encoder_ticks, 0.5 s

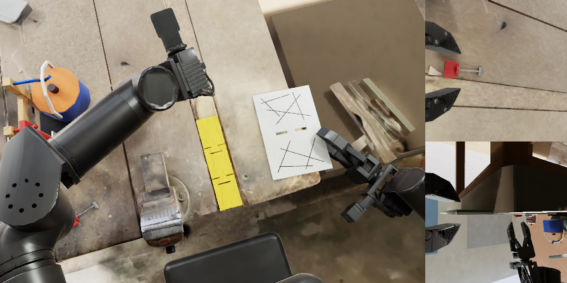R joints -71 -71 144 -95 17 9 -73, 370 -318 4, 84 54 0, 0 0 100, 37. L joints -89 12 -101 -68 146 15 66, 604 1 58, 42 6 -91, 14 -99 0, 58. Camera 206 16 890, 24 -6 -97, -26 -97 0
1236,1239,3687,963,2244,2150,1213,37,1041,2182,899,1274,3705,2216,2803,58

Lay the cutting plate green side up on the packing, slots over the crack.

1236,1244,3685,960,2241,2156,1217,0,1041,2182,899,1274,3705,2216,2803,56
